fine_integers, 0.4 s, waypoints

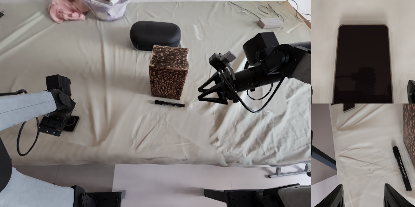R 312 -94 203, 1 84 -54, 90 -24 -35, 44. L 298 464 41, 7 63 -77, 99 -13 -2, 98. Camera 67 60 572, 49 -1 -87, -2 -100 0
31223,-9414,20337,-18798,-11790,-6592,4381,29766,46352,4069,-19609,-17000,-6793,9820

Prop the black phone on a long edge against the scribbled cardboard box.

31222,-9414,20336,-18820,-11884,-6575,4386,30135,47012,1535,-19963,-16772,-7004,9820
